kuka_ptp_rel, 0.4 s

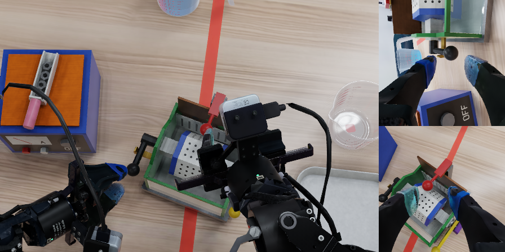R joints 21 40 -59 112 39 -36 -36, 308 -33 181, 71 34 -62, 40 -92 -4, 32. L joints -2 -46 53 79 42 15 -12, 252 104 76, 64 -62 -45, -50 12 -86, 33. Camera 57 -20 913, 33 4 -94, 13 -99 0

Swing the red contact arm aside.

R: PTP_REL {A1 -3.32, A2 -10.06, A3 2.45, A4 -3.24, A5 -12.15, A6 -6.26, A7 -10.20}
R: GRIP(31.5)
L: PTP_REL {A1 0.09, A2 -0.18, A3 0.01, A4 0.22, A5 -0.32, A6 -0.24, A7 -0.05}
L: GRIP(31.9)
